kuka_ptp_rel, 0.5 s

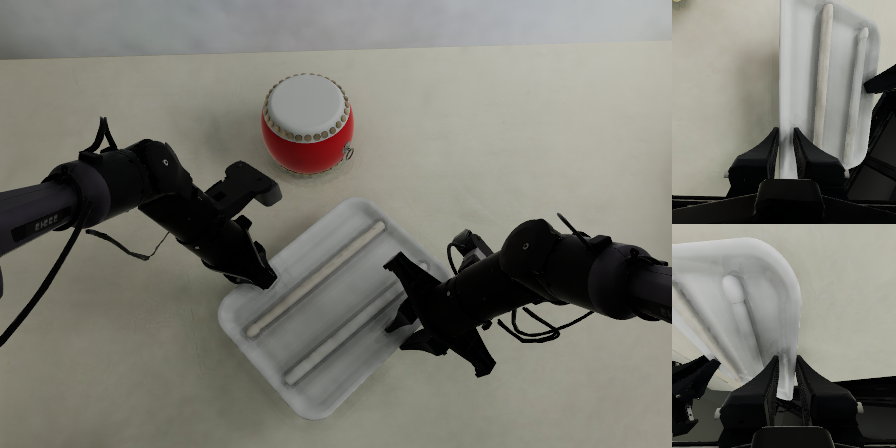R joints 22 98 -42 54 35 27, 210 -72 68, -4 48 -87, -67 -66 -33, 20. L joints -20 106 -60 -37 50 50, 284 109 67, -9 -46 -88, -65 -64 40, 19. Camera 17 6 706, 47 1 -88, 2 -100 0

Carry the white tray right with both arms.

R: PTP_REL {A1 -15.62, A2 3.17, A3 -4.65, A4 -11.14, A5 13.65, A6 -16.14}
R: GRIP(0.0)
L: PTP_REL {A1 -13.60, A2 -3.23, A3 5.39, A4 -3.49, A5 -14.00, A6 -20.01}
L: GRIP(0.0)
